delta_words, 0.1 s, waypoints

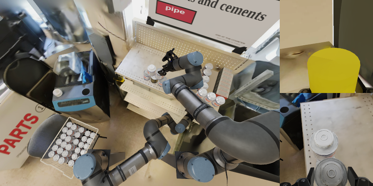R 141 786 533, -45 82 35, 61 0 79, 58. L 524 1223 360, 69 32 65, 69 0 -72, 61. Camera 979, -2 91 40, 100 2 0

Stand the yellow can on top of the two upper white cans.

R right 2 up 17 tipaway 0 open 1 L left 13 up 13 near 19 tipaway 0 close 40
